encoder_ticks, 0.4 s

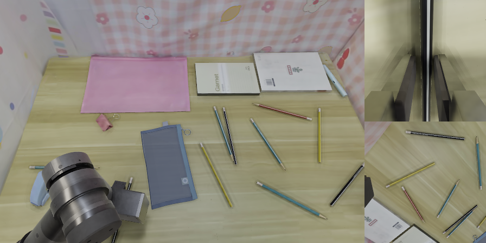R joints 56 102 74 97 -158 -55 -65, 377 -389 322, -2 -1 -100, -70 71 1, 80. L joints -92 -94 146 -124 -2 130 -45, 285 217 13, -4 0 -100, -20 -98 0, 12. Camera 212 81 586, 49 -4 -87, -4 -100 2
2681,3211,2894,3146,255,1418,1308,80,998,979,3705,642,2025,3527,1534,12

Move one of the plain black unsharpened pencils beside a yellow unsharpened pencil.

2681,3211,2894,3146,255,1418,1308,80,998,980,3705,643,2025,3524,1534,9
